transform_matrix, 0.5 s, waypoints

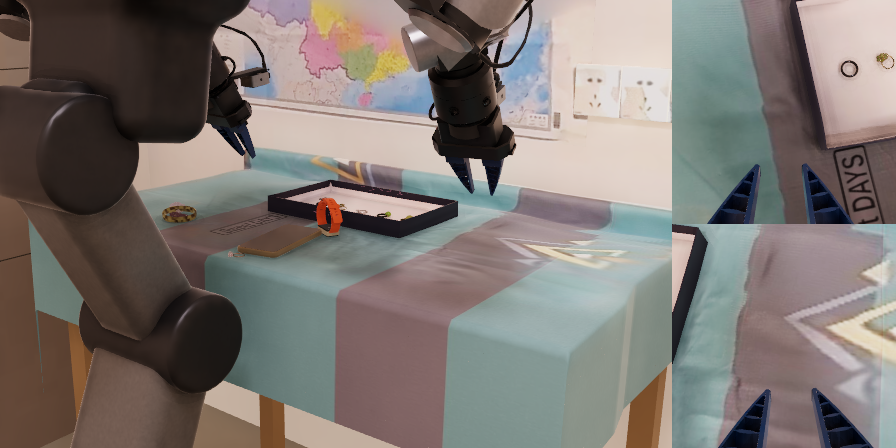R 400 -298 112, 52 9 -85, 18 -98 0, 28. L 398 207 113, 52 -9 -85, -17 -99 0, 28. Camera -741 -905 398, 76 60 -26, 62 -79 0
right matrix: 0.835 0.177 0.521 0.400 0.151 -0.984 0.091 -0.298 0.529 0.003 -0.849 0.112; gripper: 0.028
left matrix: 0.839 -0.170 0.517 0.398 -0.143 -0.985 -0.093 0.207 0.526 0.004 -0.851 0.113; gripper: 0.028

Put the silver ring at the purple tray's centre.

done
